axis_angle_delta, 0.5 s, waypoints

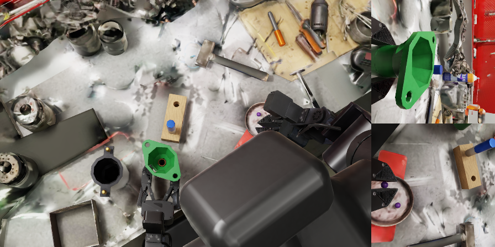R 206 -220 99, 36 28 -89, 59 -81 -1, 11. L 260 51 51, 81 -53 -26, -55 -84 0, 50. Camera 99 71 1203, 19 -11 -98, -49 -87 0

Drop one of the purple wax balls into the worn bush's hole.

right position: 3.4 18.0 5.6; rotation: 0.36 -0.21 0.91 29.9; gripper: 0.0
left position: 0.0 0.1 -0.2; rotation: 0.50 0.82 0.28 0.4; gripper: 0.7
